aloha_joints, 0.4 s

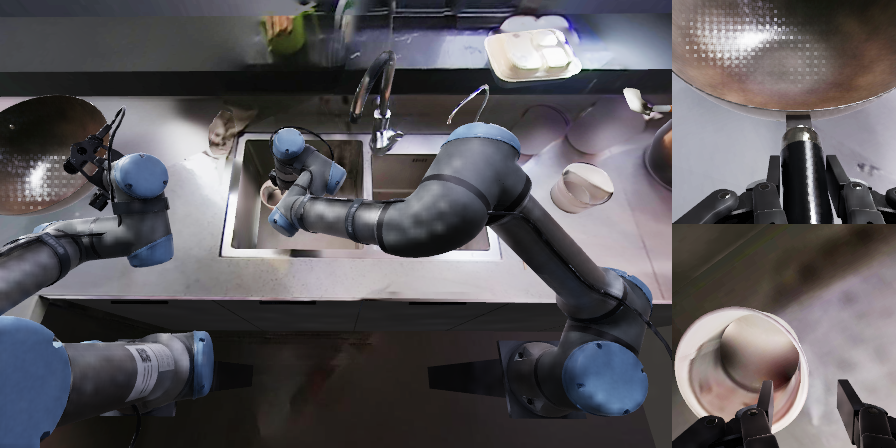R joints -32 -150 -70 -42 90 87, 536 164 95, 7 12 -99, -49 -86 -14, 45. L joints -83 -85 -144 -9 130 -46, 406 537 392, 33 68 -65, 90 -43 0, 33. Camera 1 3 1085, 40 1 -92, 0 -100 -1
[-1.444, -1.486, -2.513, -0.157, 2.264, -0.811, 0.37, -0.554, -2.624, -1.217, -0.733, 1.571, 1.521, 0.51]

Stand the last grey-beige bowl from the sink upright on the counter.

[-1.444, -1.486, -2.513, -0.157, 2.264, -0.811, 0.00, -0.555, -2.643, -1.216, -0.711, 1.573, 1.526, 0.51]
